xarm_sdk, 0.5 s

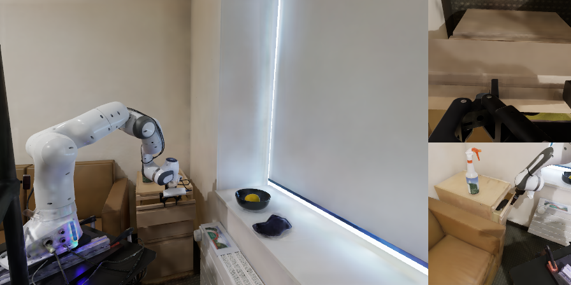R 683 42 -69, 21 21 -96, -72 69 0, 73. Camera -382 -806 542, 89 44 -14, 45 -89 2
arm.set_servo_cartesian([683.2, 42.2, -69.3, -179.7, 17.1, -133.8])
arm.set_gripper_position(688)

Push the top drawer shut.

arm.set_servo_cartesian([728.8, 80.6, -78.9, -180.0, 19.0, -135.1])
